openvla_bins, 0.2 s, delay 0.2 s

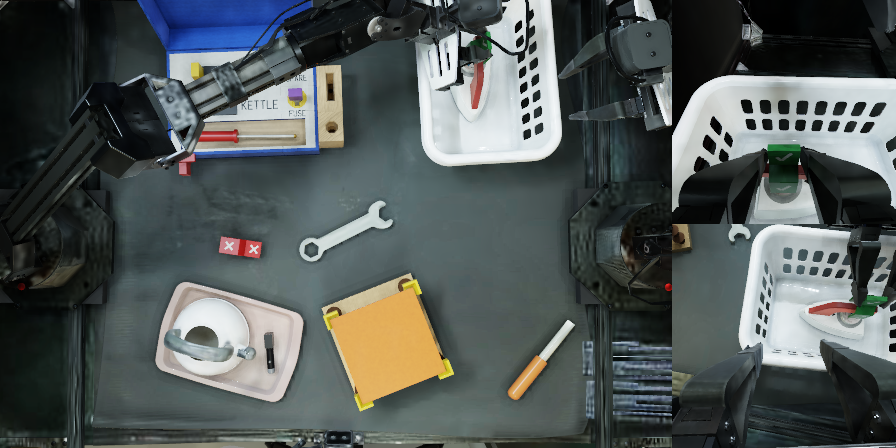R 310 -169 673, -62 17 77, -21 -98 5, 50. L 217 -263 756, 83 -5 56, 9 99 -5, 25. Camera 857, -1 -4 -100

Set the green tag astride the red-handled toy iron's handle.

128 128 128 128 128 128 201 128 128 127 128 128 128 1
